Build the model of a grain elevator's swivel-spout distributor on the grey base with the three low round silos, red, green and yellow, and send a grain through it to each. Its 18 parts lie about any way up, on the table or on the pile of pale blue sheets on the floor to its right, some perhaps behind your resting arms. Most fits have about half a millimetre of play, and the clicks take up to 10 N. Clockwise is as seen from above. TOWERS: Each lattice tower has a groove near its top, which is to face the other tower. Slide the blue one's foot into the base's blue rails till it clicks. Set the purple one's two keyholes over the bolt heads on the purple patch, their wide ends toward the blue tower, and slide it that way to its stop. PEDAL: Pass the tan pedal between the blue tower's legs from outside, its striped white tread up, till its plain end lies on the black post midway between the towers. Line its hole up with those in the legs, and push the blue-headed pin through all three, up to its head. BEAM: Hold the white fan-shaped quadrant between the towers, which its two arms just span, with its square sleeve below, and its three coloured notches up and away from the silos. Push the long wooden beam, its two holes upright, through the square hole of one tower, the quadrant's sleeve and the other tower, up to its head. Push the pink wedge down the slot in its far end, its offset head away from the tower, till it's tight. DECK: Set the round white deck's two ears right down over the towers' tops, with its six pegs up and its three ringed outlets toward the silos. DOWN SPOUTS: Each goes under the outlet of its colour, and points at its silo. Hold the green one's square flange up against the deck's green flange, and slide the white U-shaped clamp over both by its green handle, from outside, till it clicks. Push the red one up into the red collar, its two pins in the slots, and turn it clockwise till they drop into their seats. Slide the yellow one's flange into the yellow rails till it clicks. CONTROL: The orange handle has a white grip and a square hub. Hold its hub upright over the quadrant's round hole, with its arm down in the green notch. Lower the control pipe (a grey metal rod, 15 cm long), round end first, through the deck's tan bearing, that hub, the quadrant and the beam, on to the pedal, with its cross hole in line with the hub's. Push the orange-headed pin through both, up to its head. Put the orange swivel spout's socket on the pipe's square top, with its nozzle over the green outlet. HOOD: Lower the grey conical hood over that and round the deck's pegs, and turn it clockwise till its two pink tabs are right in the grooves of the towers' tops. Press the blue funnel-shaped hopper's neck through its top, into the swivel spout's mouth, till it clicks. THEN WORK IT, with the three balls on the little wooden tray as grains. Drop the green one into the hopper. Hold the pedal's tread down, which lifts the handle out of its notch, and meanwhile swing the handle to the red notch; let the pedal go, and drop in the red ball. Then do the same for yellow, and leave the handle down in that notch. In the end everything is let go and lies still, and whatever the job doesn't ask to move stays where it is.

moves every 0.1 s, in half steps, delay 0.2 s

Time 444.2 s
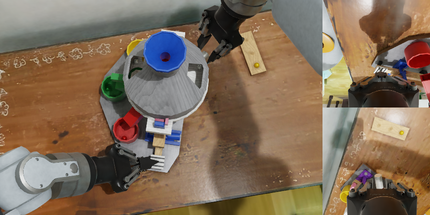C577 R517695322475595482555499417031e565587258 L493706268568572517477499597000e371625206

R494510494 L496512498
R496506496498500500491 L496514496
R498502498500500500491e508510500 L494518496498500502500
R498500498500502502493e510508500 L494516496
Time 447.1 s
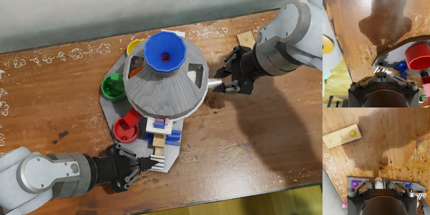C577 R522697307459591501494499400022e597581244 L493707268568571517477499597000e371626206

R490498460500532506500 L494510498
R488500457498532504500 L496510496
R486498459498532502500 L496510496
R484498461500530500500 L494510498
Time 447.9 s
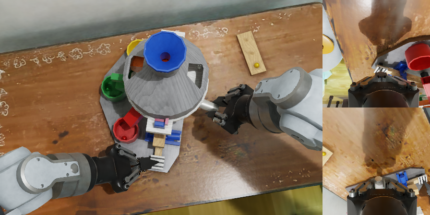C577 R519697294462590522448499415022e612586232 L493707268568571517477499597000e371626206

R476500469500532500500 L496510496
R472500469498528500500e483494517 L496510496
R473500473498522502500e477486521 L494510498
R483498485502516500500 L494510498
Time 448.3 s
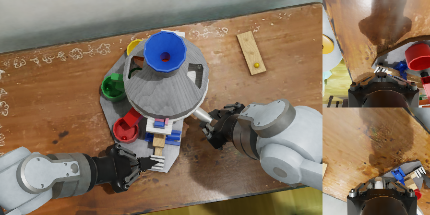C577 R516697288469590531428499430022e612587232 L493707268568571517477499597000e371626206

R494500490500510498500 L494510496
R490500490500508500500 L496510496
R488498495500512500500 L496510496
R485500489500514500500 L494510496
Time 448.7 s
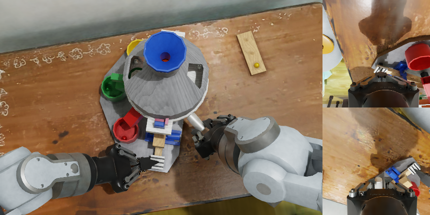C577 R513697285473590534421499439022e609586235 L493707268568571517477499597000e371626206

R486498493500510500500 L494510498
R488500491500506500500 L496510496
R490500496502508500500 L496510496
R492500494 L494510498
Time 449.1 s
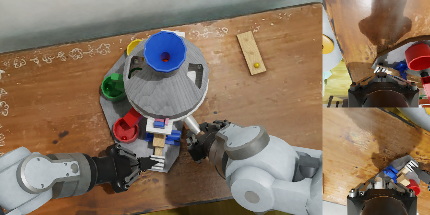C577 R511696284476590536416499446022e607587238 L493707268568571517477499597000e371626206

R494500496 L494510498
L494510496
L494510496
L496510496
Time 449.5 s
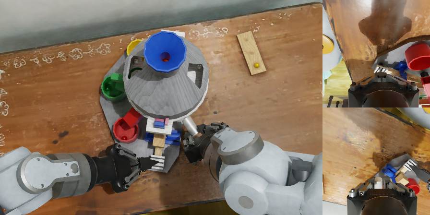C577 R510696283477590537414500448022e606587238 L493707268568571517477499597000e371626206

L496510496
L496510496
L494510498
L494510498
L494510496
L494510496
L496510496
L496510496
R504500502500496500500 L496506498
R506500504500492500500 L496502498
R508500506 L496498498
R506500506 L498496500
R504500502 L500490500
L500486502
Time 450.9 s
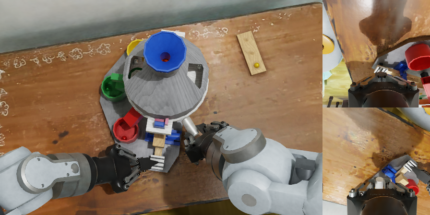C577 R510697283476590536416500445022e606587238 L492707268567572516477500597000e371626206

L500490502
R502498502500500500508 L500492502
R502498502500500500508 L500488500
R502500502500500500506 L500484500
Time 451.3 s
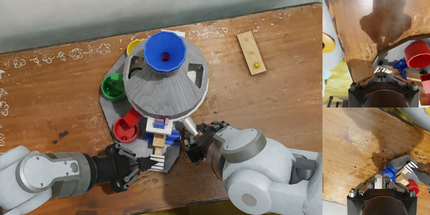C577 R510697284476590536416500445023e606587238 L492706268567572516477500597000e371625206

L502484502
L504490502
L502494502
L502494502
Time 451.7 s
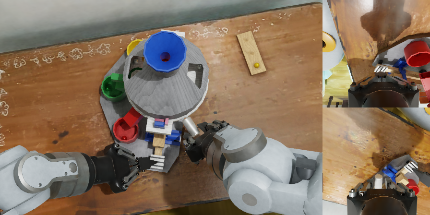C577 R510697284476590536416500445029e606587238 L492704268567573516477500597000e370625206

L502494502
L502494502
L502494502
L502496502
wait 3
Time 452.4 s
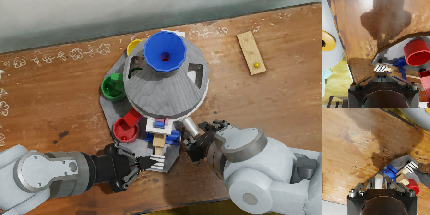C577 R511697284476590536416500445029e607586237 L492704268567572516477500597000e370624205

R507482488 L486472497
R515466475 L472444493
R525464487500504504500 L466430506500500508500
R532470506502508506500 L473430513499500514500
R533478516502510504500 L483436517501502512500
R541488524502510504492 L479442525501502514500
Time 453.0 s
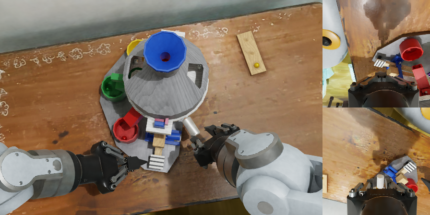C577 R515691282475590537415499447029e611584233 L487694267564575515477501597000e368619203

R552496534504510504492 L476444533497500518500
R562502539504512502494 L476442543499500516500
R556508539504510502500e528520467 L476446549501500514500e510406550
R556514545504508502500e523522471 L468454552499498516500e514386549
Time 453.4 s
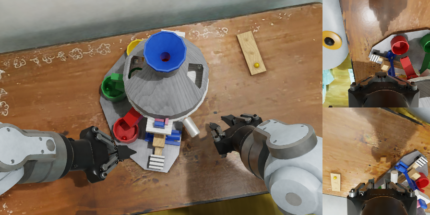C577 R524689288476588541412497453023e617585226 L482682271556582512478501597000e368613208

R552520544502506502500 L465456556501500516500
R550522546502506502500 L465460558499500518500
R548528548502506500500 L467462560497498518500e538392546
R546530548502506500500 L467460560497498520500
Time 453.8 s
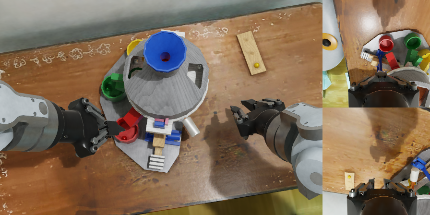C577 R534691297476586544410498457022e621587221 L478673280548587511478500598000e372595217

R542532550 L463464564497498520500
R541536552502504500500 L467466566497498520500
R538536550 L467470566499498520500
R534538550502502498500 L465472568499498518500
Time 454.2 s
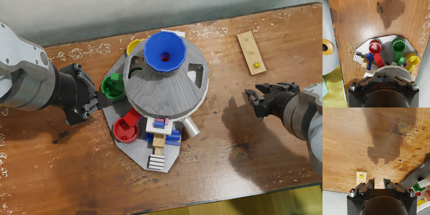C577 R543696307477585547409498459022e621589221 L472665291536593507478501598000e380577226

R533538552 L465474568499498516500e561434529
R528536547500504498500 L469476566499498514500e565434527
R520526531 L474484545500498510500
R505512512e498514504 L478496537
